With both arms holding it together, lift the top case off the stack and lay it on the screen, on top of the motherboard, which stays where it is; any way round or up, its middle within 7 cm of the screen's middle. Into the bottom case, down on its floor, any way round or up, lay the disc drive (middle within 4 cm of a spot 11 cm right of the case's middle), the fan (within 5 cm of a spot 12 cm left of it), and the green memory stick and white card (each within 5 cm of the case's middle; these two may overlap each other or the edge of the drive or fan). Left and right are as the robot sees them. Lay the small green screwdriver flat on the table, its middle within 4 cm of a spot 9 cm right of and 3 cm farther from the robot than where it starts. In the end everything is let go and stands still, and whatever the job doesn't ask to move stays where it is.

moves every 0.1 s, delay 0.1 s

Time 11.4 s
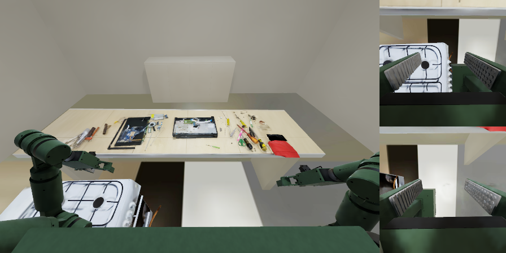C542 R609651316499595530600501501086e617638268 L394652336500596528600501499086e388635279 E500541

B520498504
B520498504
B519499504
B519499504
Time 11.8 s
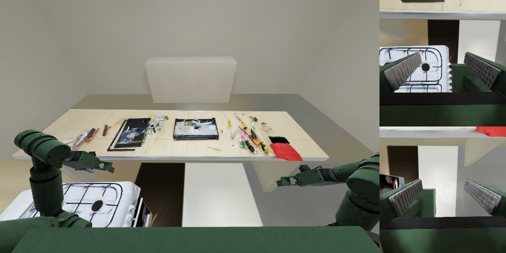C542 R607649317499595530600501501086e615636269 L391650336499596528600501499086e386632278 E500541

B519499504
B519499504
B520499504
B520499504
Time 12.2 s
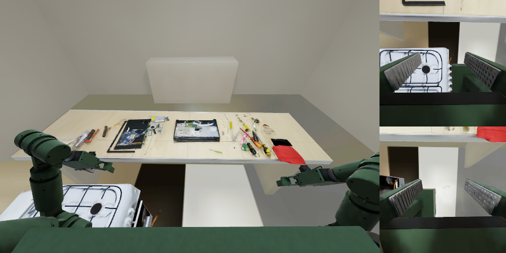C542 R608650315499595530600501501086e616637267 L392650335500596528600501499086e386633277 E500541

B520499504
B519499504
B519499504
B519499504
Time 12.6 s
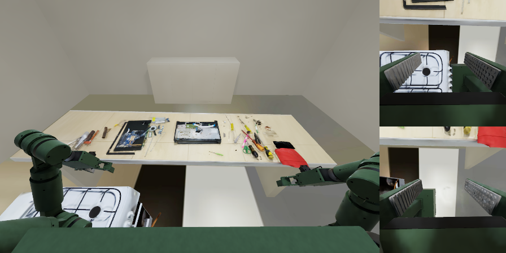C542 R605648310499595530600501501086e613635262 L389649330500596528600501499086e384631272 E500541

B519499504
B520499504
B520499504
B520499504
